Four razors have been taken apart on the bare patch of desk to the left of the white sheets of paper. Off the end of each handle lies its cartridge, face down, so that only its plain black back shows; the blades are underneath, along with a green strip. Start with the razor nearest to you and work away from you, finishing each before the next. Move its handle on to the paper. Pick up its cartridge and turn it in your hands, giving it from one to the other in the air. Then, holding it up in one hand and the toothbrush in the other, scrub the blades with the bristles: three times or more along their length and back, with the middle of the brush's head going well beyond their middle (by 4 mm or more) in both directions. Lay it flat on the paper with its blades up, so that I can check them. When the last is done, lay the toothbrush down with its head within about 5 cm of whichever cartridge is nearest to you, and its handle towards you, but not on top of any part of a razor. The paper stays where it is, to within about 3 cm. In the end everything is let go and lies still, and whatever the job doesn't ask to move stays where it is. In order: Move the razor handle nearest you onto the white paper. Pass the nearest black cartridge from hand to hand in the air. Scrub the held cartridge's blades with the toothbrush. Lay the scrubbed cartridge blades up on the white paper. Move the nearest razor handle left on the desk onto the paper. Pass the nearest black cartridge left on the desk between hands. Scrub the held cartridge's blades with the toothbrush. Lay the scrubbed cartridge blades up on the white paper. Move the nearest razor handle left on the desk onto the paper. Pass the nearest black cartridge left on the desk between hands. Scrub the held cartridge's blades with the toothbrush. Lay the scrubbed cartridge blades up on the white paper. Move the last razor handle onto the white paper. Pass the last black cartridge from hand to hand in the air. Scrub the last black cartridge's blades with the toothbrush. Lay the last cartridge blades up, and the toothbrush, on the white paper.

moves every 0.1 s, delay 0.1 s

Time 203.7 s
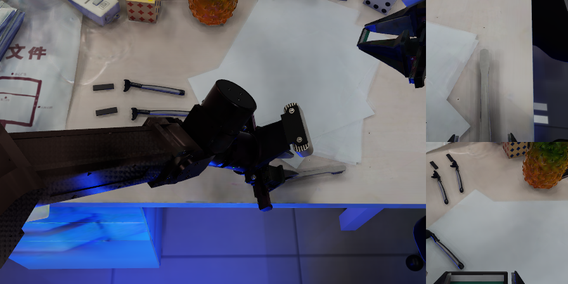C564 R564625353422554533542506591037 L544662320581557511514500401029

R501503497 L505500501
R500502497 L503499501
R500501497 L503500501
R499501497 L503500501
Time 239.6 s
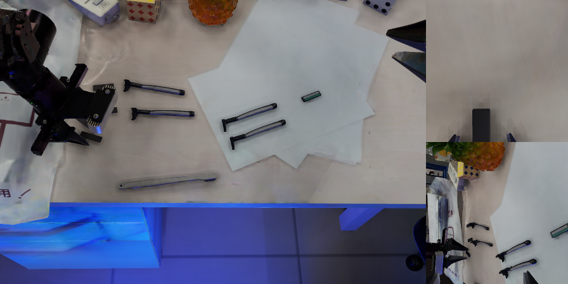C564 R575629354426548547553585497052 L457675336540591488472500404028

L501501500499499500472
L501501500500499500472
L500501501500500500486
L500501501500500500491
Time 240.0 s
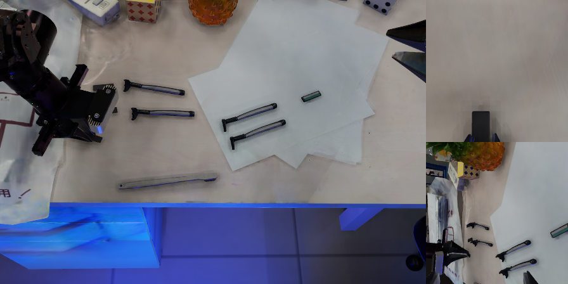C564 R575629354426548547553585497052 L458675336541590487473499404010

L499501500500500501491
L500501501500500501491
R492498497499501504500 L500494501
R484497494498503508500 L500487500500500500491
R468492489497506516500 L509472500498497493491
R457488486496508522500 L518458501496494486491
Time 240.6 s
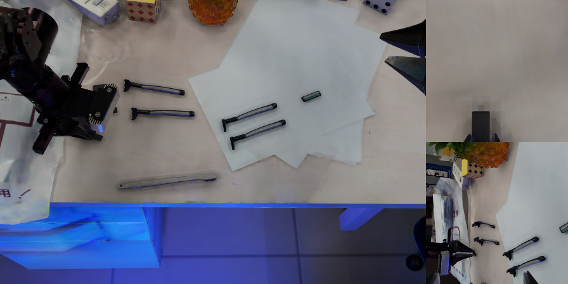C564 R571629352425544548547588494052 L458674337541590487472499404010

R451485485495510525500 L531449502495490477491
R452483487495511526500 L538448501492488473491
R454483488494512526500 L540447501491487470491
R455483489494513526500 L540446502491486470491
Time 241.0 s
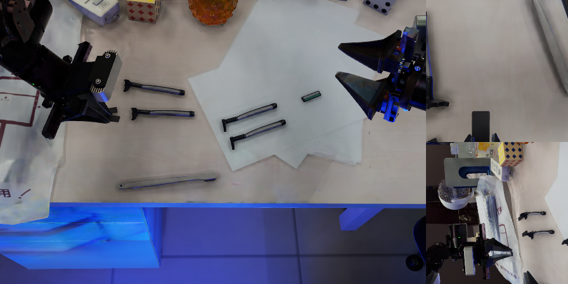C564 R551626344419524554518597483052 L469659338564576488484498401010

R455483489494514526500 L541445503492486470491
R456482489494514526500 L542445504492487469491
R457482489494515526500 L541445505492487469491
R458484489495515526500 L540444506492487469491
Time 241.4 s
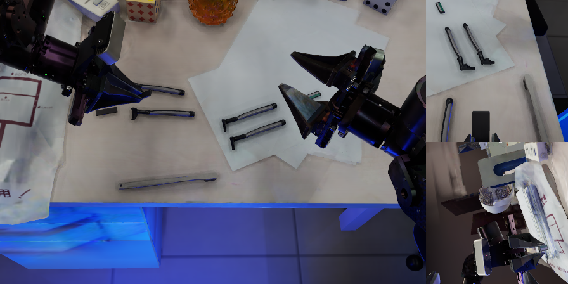C564 R531623336422506563486595474052 L484642339588547495500490401010

R463486495496513522500 L539442507493488469491
R469487502497511517500 L538440508494488469491
R473490509499508509500 L528448507495491475491
R475491512500505505500 L519457505497492481491
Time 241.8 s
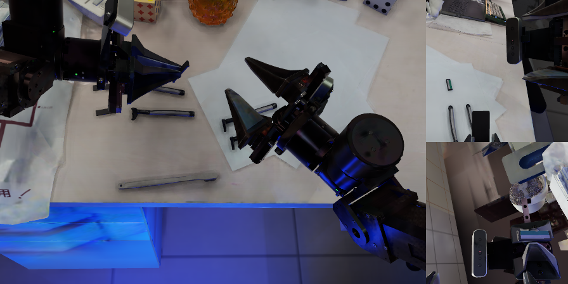C564 R515619333430493571462588471052 L499627340599514507510478403010

R482494511501504502500 L508473505498495490491
R488496509501503501500 L502485504500497495491
R496496507501503501500 L499492503
R500496504501503501500 L499493502
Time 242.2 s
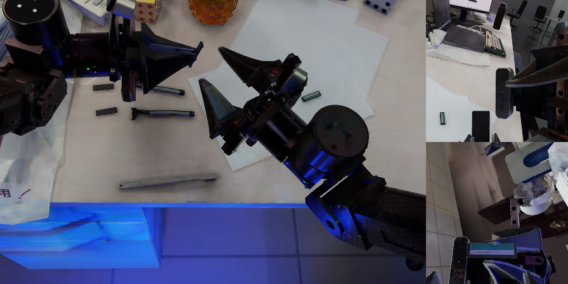C564 R507618335431492572460587471052 L503619341599503511512473404010

R502497503 L499494502
R502498503 L499494502
R502498503 L499494502
R502498503 L500495501
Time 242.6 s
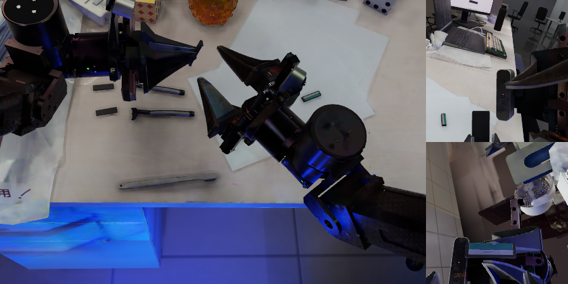C564 R507618336432492572460587472052 L503619341599502512512474404010

R501498502 L500496501
R500498502 L499497501
R500499501 L500498500
hold
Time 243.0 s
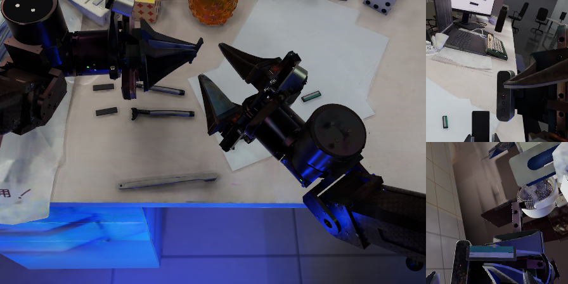C564 R507617336433491573459587473052 L503618341599502512512475404010

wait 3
R495502503500499500500
R490503506500498501500
R488502507500497501500
R488500507501497501500
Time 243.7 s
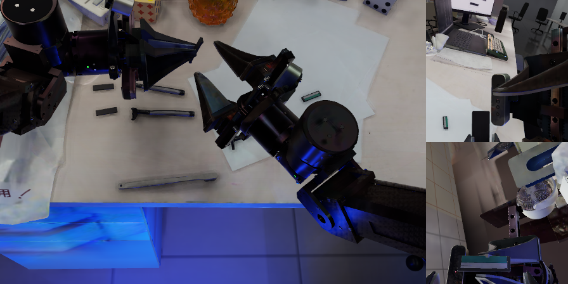C564 R506619338433491573459587473052 L503618341599502513513475404010

R490499505
R493499504
R495498502
R496498501
